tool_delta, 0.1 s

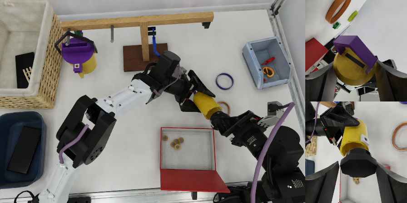R 209 671 169, -34 42 84, 74 67 -3, 61. L 167 714 248, 90 41 -15, 42 -72 56, 58. Camera 811, -1 94 33, 100 1 0

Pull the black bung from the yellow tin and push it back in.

R502493480502498497460 L503499499500502500458
